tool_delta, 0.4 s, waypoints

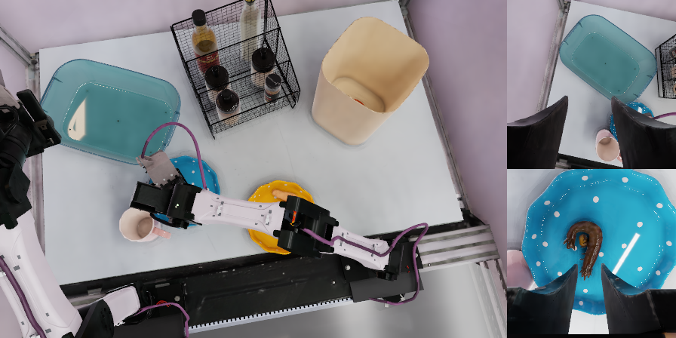R -200 1004 192, -27 85 44, 85 0 53, 29. L -405 661 261, -28 58 76, 94 0 34, 54. Camera 1046, -1 97 26, 100 1 0

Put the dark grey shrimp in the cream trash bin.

R501502516502501499501 L500500500500500500501
